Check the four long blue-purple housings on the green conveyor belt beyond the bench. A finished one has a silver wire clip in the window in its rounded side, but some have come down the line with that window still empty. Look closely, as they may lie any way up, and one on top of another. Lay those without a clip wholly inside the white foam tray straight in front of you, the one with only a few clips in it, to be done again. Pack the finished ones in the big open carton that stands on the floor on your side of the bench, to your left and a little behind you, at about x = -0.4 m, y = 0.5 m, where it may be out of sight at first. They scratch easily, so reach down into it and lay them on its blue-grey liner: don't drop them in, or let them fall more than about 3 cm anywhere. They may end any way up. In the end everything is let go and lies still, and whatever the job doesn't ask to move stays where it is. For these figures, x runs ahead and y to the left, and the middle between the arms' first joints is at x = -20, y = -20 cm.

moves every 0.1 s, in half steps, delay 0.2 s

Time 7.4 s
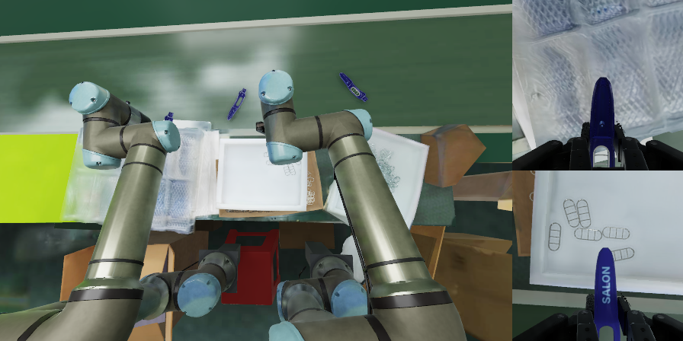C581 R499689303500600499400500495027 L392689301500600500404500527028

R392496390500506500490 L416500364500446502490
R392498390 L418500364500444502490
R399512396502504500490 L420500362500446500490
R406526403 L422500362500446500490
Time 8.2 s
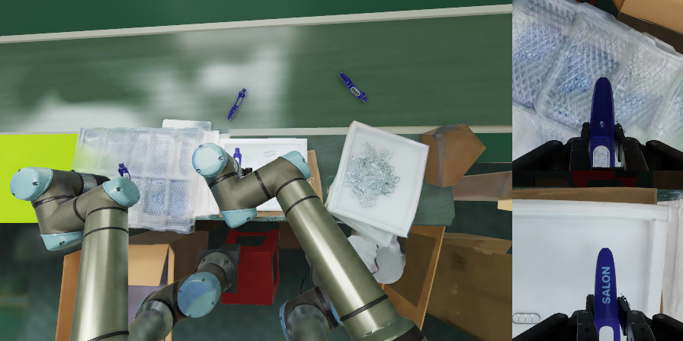C581 R464696268500600500400500499027 L362689252500600500408500460028

R498546498 L433502357500446500490
R498538498 L431502355500446500490
R500520498 L435502354500444500490
R500510498 L437502354500446500490
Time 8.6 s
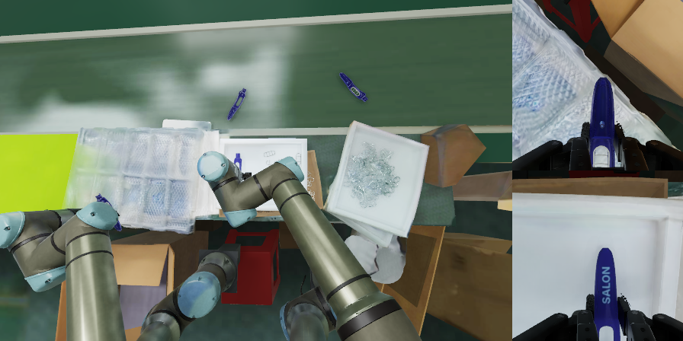C581 R463707267500600499400500500027 L349689226500600500427500432028

L439502354500444500490
L439502354500446500490
L439502354500444500490
L441502352500446500490
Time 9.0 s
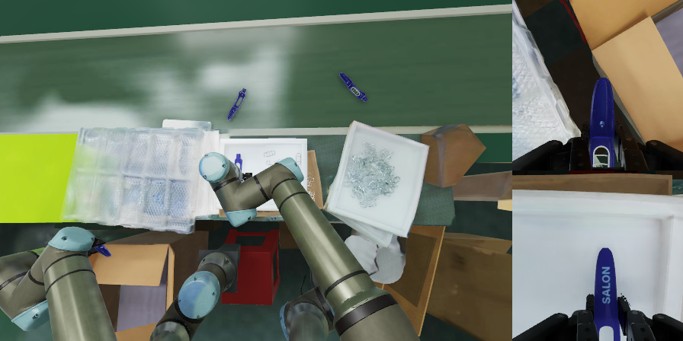C581 R463709267500600499400500500027 L340690203500600500451500413028

L445502350500448500490
L445500350500452500490
L449502351500458500490
L450502349500464500490
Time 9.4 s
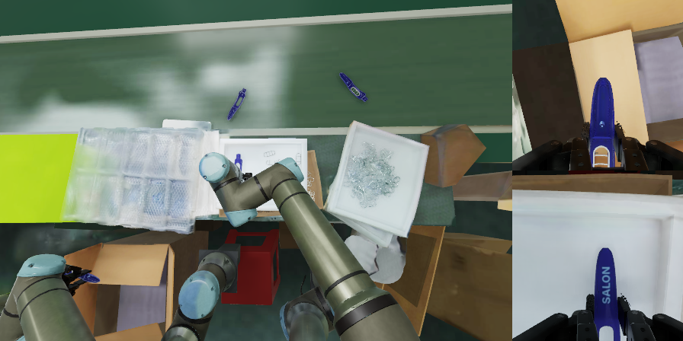C581 R463709266500600499400500500027 L329690177500600500483500402028

L453504349500472500490
L453502349500478500490
L460504364500486500490
L467502378500492500490
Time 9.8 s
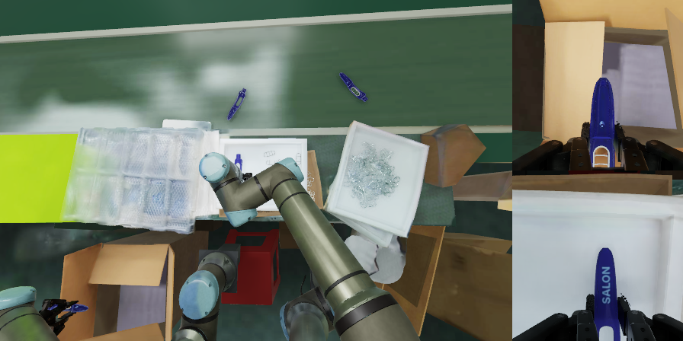C581 R463709266500600499400500500027 L321690150500600500506500400028

L478502416
L485502442
L494502477
L497502490
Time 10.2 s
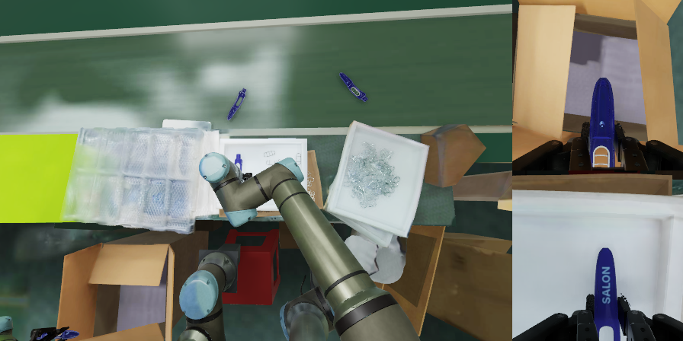C581 R463709266500600499400500500027 L314690126500600500513500401028

hold
hold
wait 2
R500500500500502500523 L508512505
R500502500500502500523 L515526509498498500490
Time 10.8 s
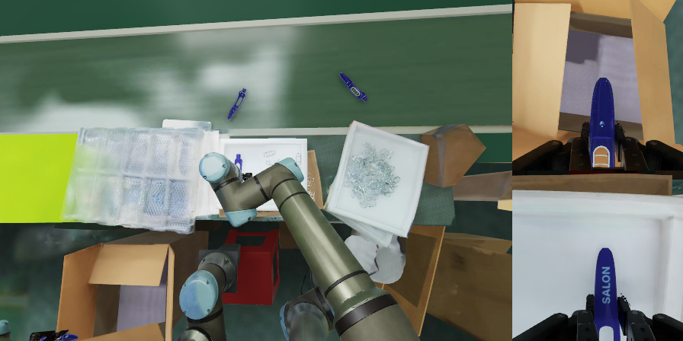C581 R463709266500600499400500500027 L313691124500600500513500401028

R500484500500500500523 L521572508492498497490
R500468500500500500516 L518604504486498497490
R499426508 L514640495486500497490
R499398516 L511648491488500499490
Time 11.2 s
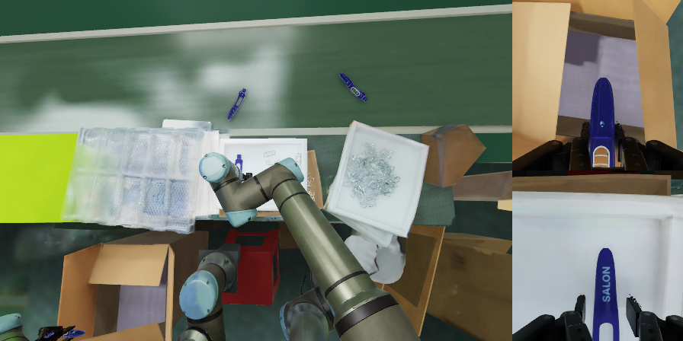C581 R463709266500600499400500501046 L315695125500600499514499401028

R495400554502506500500 L507654489494500499490
R494426586502510500500 L505654488
R492470628500518500500 L505654488
R491496644498522500500 L505656486
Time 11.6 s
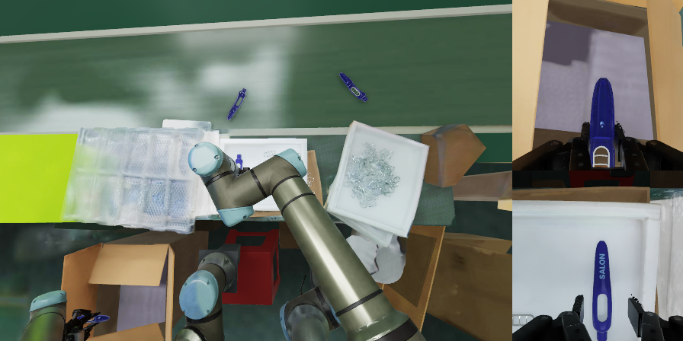C581 R462692271500600500400500502050 L317724124501600491514491401028

R490516658498526500500 L505656486
R490516656500526500500 L505656484
R492518656500526500500 L505654484
R492520654500526500500 L503652486
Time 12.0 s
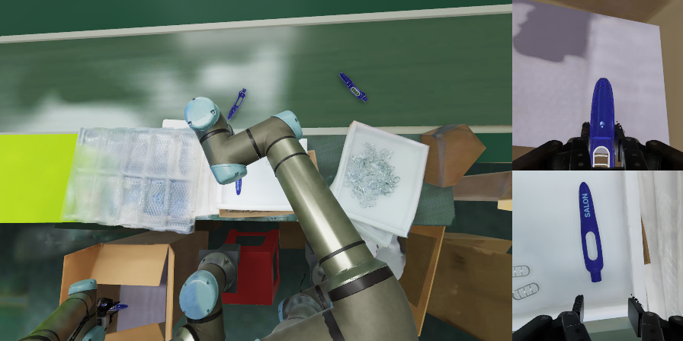C581 R460691297500600500401500516050 L318752121501600491514491401028

R490526654498526498500 L501632488
R490528654498526498500 L503614490
R490540652498524500500 L503582492
R493548648500524500500 L503564494
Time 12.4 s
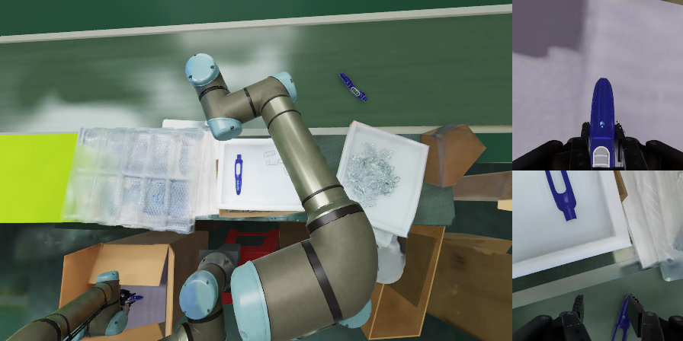C581 R458693325500600500405500531050 L318778119501600491514491401028

R494570614500516500500 L500542496
R496582584500512498500 L500536496
R502576540 L500520498
R502556522 L500510498
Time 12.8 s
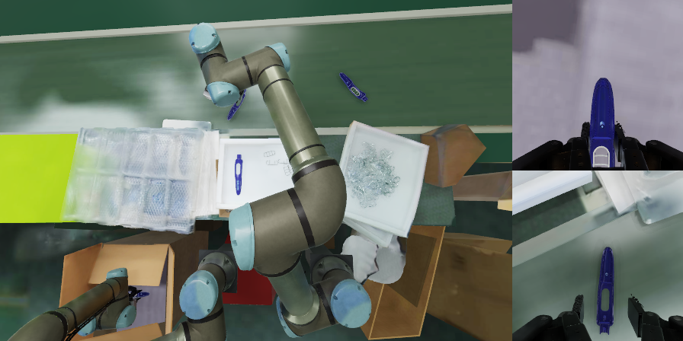C581 R456702349500600500410500543050 L319789118501600491514491401028

R504528504
R502516502
R502506500
R504506500
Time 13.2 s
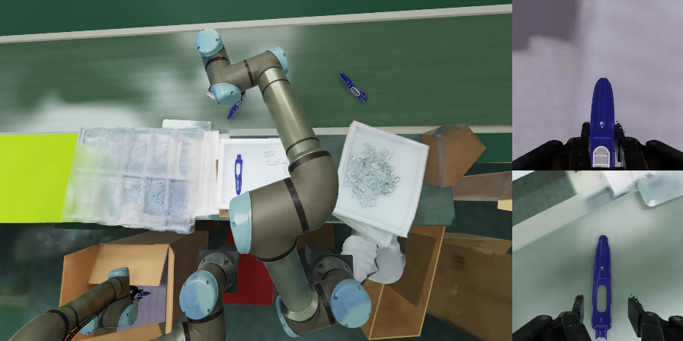C581 R456710352500600500410500545050 L319791117501600491514491401028

R504506500
R502506500
R502504500
R502504500
R502504500
R502504500
R502504500
R502504500
R502504500
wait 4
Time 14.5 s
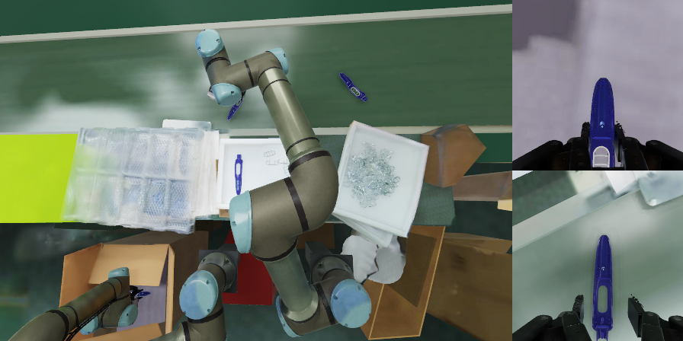C581 R456711352501600500411500545050 L319791117501600491514491401028

R497516492500500502537 L500502500500500500522
R493532483500500502537 L500504500500500500522
R490560477500502500537 L500502500500500500522
R490570481500502500524 L498500500500500500516
R491566487500500500512
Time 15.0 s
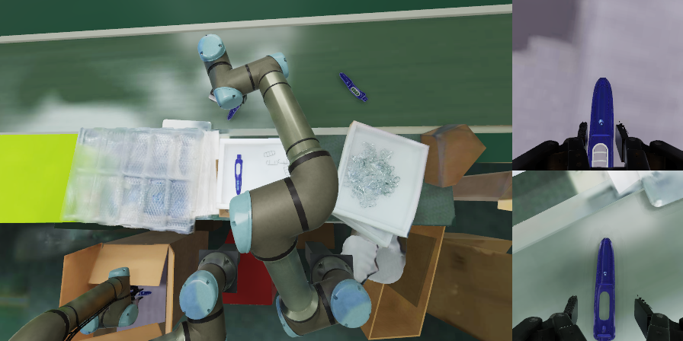C581 R456716351500600500411500545069 L319791118502600491514491401040

R497550494
R498522498
R498508498
hold
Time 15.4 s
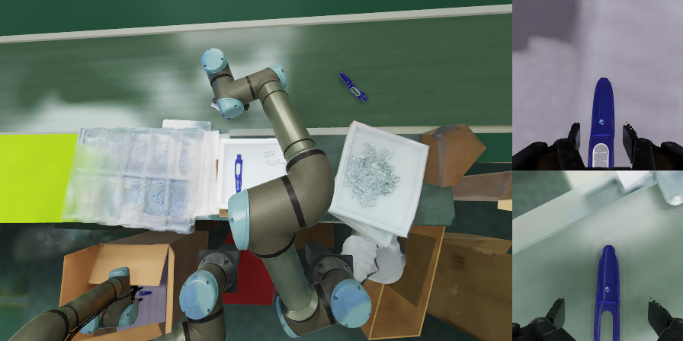C581 R455726349500600500411500545087 L319791117502600491514491401050

hold
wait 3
R496504502500500500460
R496510502500500500460
R498512502500500500460
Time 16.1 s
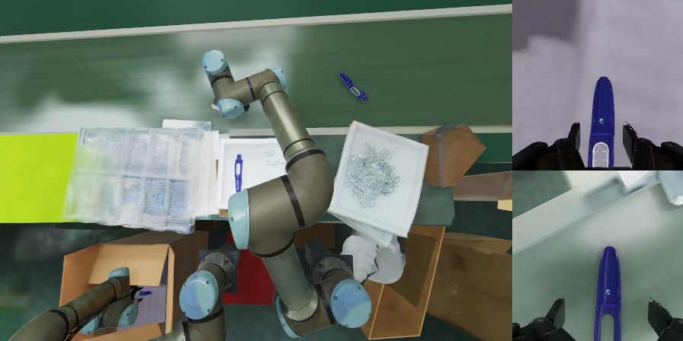C581 R455727348500600500411500545087 L319791117502600491514491401050

R500508500500502500460
R500504498500502500460
R500504500500502500460
R500504500500500500463
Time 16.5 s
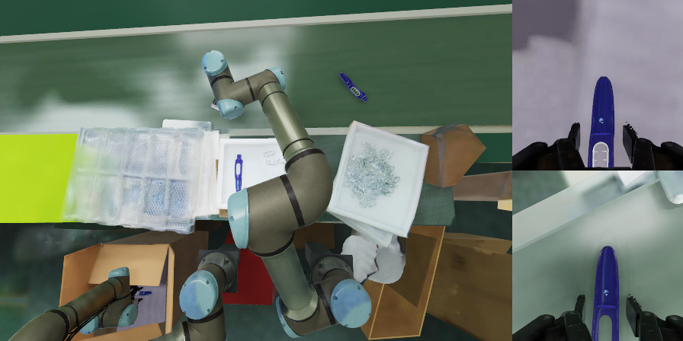C581 R455727349500600500411500545041 L319791117502600491514491401050

R500502500500500500473
R500502500500500500473
R500486500500500500473
R500468500
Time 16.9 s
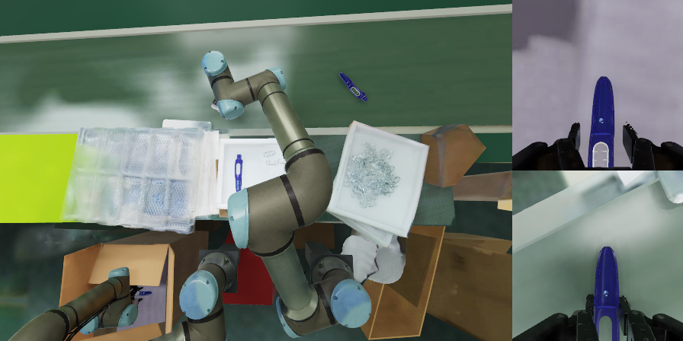C581 R455728349500600500411500545027 L319791117501600491514491401050

R500422498
R500384500
R505356484500492500490
R509352469500488500490
R520370430502482500490
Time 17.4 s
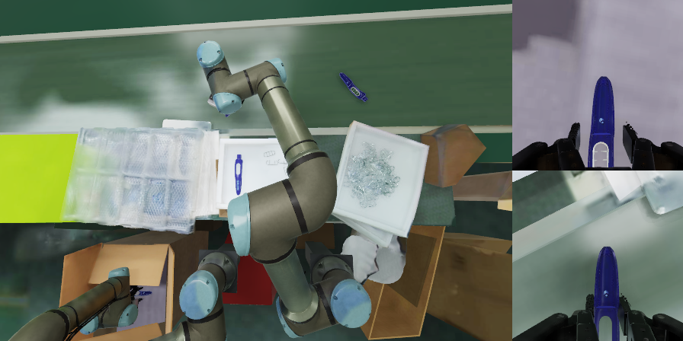C581 R455714348500600499411501545027 L319791117501600491514491401050

R527390402502480500490
R538432371502476500490
R539454363500476500490
R541484353500478500490
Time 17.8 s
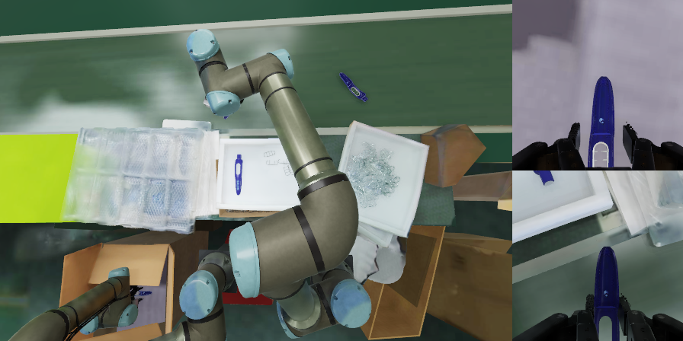C581 R459693335500600499406500535027 L319791117501600491514491401050

R541490353500478500490
R543496353502478500490
R541496353502476500490
R541496353502476500490
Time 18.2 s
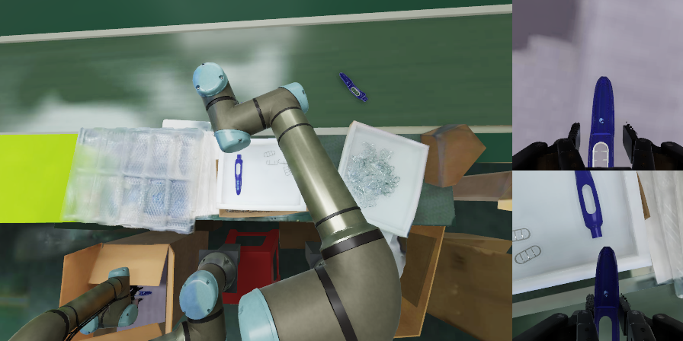C581 R466689309500600499402501521027 L319791117501600491514491401050

R541496353500476500490
R541512363500482500490
R538528373500484500490
R526562410502490502490
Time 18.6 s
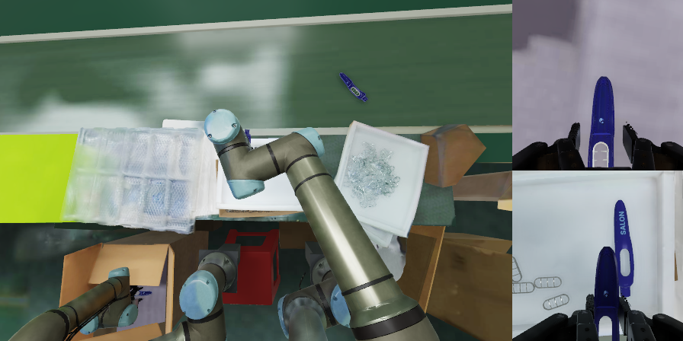C581 R474689282501600499400501507027 L319791117501600491514491401050

R515582443502492502490
R506582478
R503568490
R500548498
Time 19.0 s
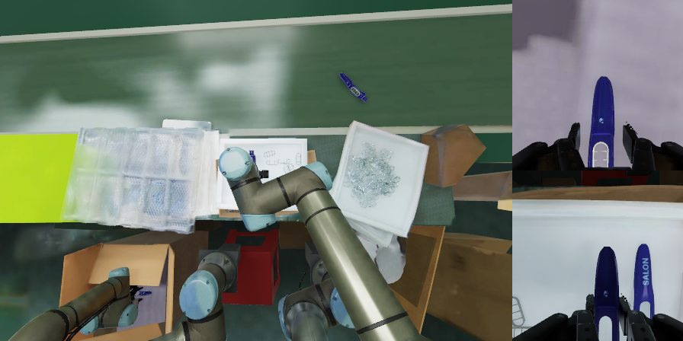C581 R478700267500600500400500500027 L319791117501600491514491401050

R500540500
R500522500
R500510500
hold
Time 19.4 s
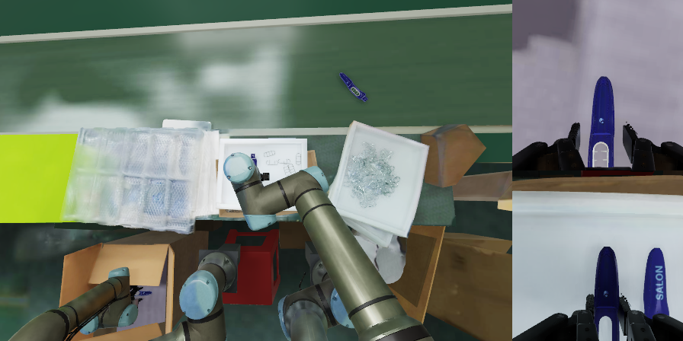C581 R478709267500600500400500500027 L319791117501600491514491401050

hold
R502504500500500498523 L500482502
R502504500500500498523 L500464504
R500486500500500500523 L501412510
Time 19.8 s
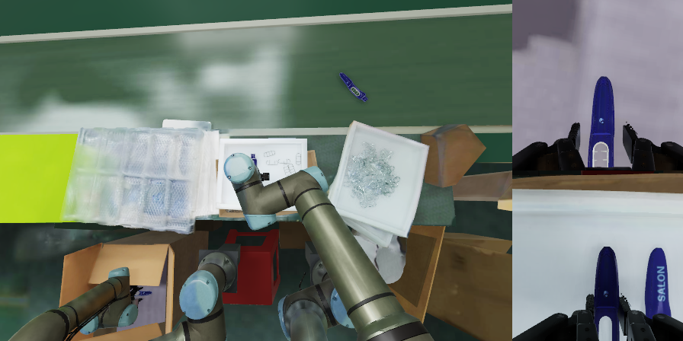C581 R478709267500600500400500500027 L319791117501600491514491401050

R500466500500500500515 L501378514
R504420502 L499336516
R512390505 L499324516
R537386513500502502500 L498314518
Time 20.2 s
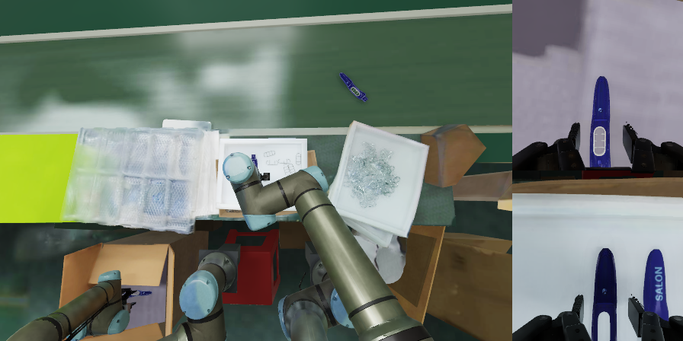C581 R478706266500600500400500500050 L318775119502600491514491401050

R562408522 L498314518
R604442532500504500500 L498316520
R627460538502506500500 L498314518
R649474538502508500500 L499316532
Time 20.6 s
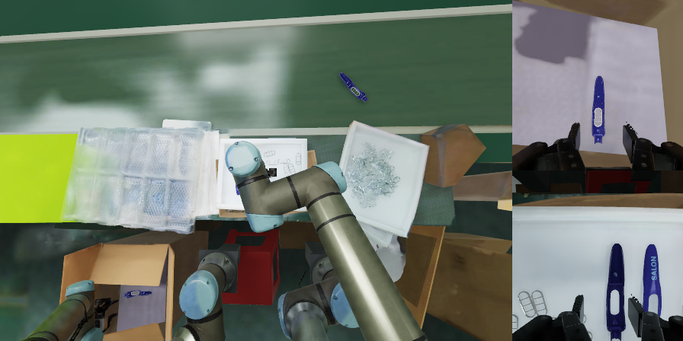C581 R486689269500600499400500501050 L318742122502600491514491401050

R650474534500508500500 L504320543
R652474526500508500500 L517336578
R652474524500508500500 L527352601500504500500
R653474518500510500500 L542392638
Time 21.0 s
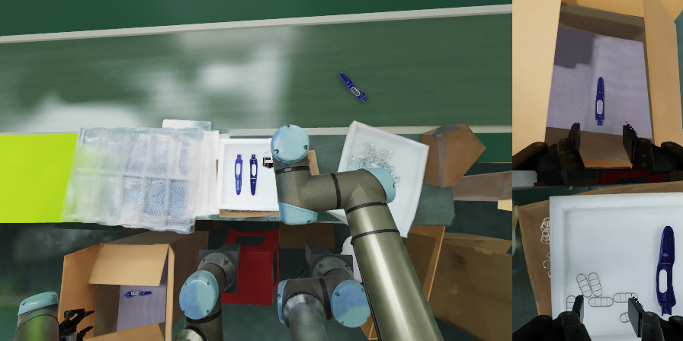C581 R511684275500600500400500505050 L319709128502600491514491401050

R651474516500508500500 L550420653502508498500
R654472512502510500500 L561462670504508498500
R656472508502508500500 L562482674504512498500
R654472504500510500500 L568500677504512498500
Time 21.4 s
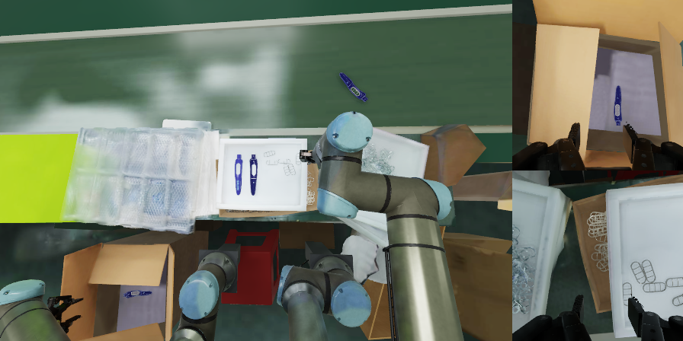C581 R538680278500600499401500511050 L326690152502600492511492401050

R652474502500508500500 L571502673504514496500
R653474498500508498500 L579502670504516496500
R653476494500508500500 L583504668506518497500
R654474490500508500500 L589504665506518499500
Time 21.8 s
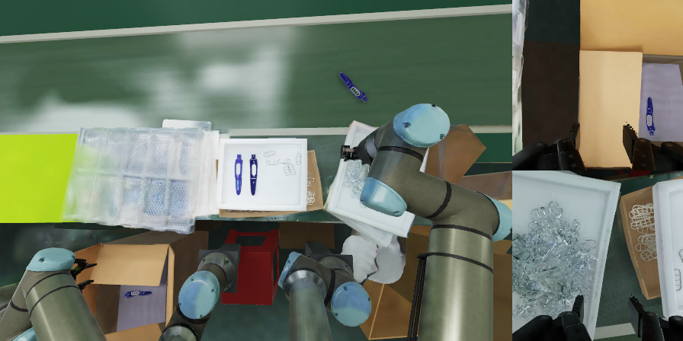C581 R562676279500600499401500516050 L336688180502600494504494400050

R654474488500510500500 L594504661506518497500
R654474484500508500500 L600504660506518499500
R654476482500508500500 L604504658506518497500
R653476478500506500500 L611506653506516499500
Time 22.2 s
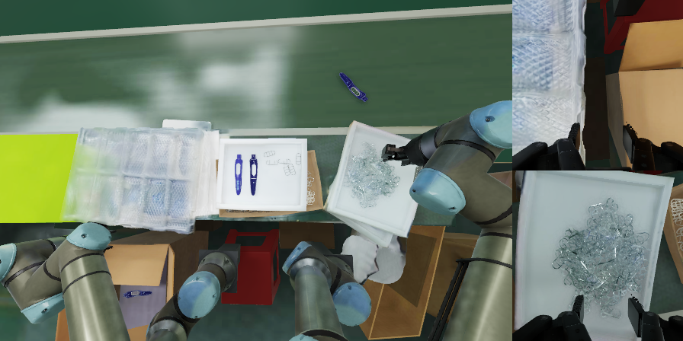C581 R593671277500600500402500521050 L354689213503600498492498400050

R651476476500506500500 L613506649506516497500
R635478476 L621508644506518499500
R619482477 L624506640506518499500
R580488485 L630508634506518499500
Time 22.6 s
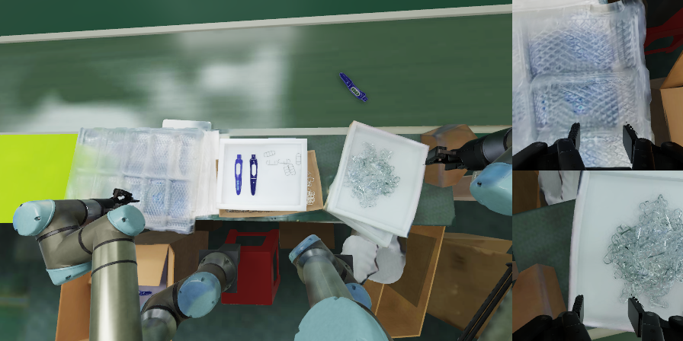C581 R620667273500600500403500525050 L374689241505600502481503402050

R555490489500502500500 L633508631506518499500
R525496494 L639506627506518499500
R512496497 L641506623506518501500
L646506618506518499500
